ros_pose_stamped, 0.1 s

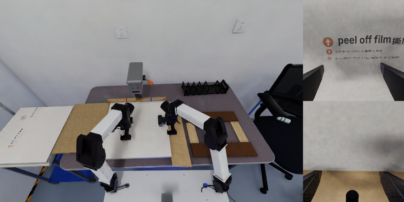R 325 -48 75, -3 8 -100, 100 2 -3, 87. L 278 224 110, -2 0 -100, 100 3 -2, 87. Camera -119 55 863, 67 2 -75, 0 -100 -3
right_pose: {position: {x: 0.3253, y: -0.0478, z: 0.0749}, orientation: {x: -0.698, y: -0.715, z: -0.016, w: 0.038}}
right_gripper: {position: 0.0866}
left_pose: {position: {x: 0.2785, y: 0.2242, z: 0.1097}, orientation: {x: -0.695, y: -0.719, z: 0.005, w: 0.008}}
left_gripper: {position: 0.0872}

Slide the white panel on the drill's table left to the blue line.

right_pose: {position: {x: 0.3281, y: 0.0074, z: 0.0820}, orientation: {x: -0.688, y: -0.720, z: -0.061, w: 0.075}}
right_gripper: {position: 0.0868}
left_pose: {position: {x: 0.2786, y: 0.2242, z: 0.1097}, orientation: {x: -0.695, y: -0.719, z: 0.005, w: 0.008}}
left_gripper: {position: 0.0878}
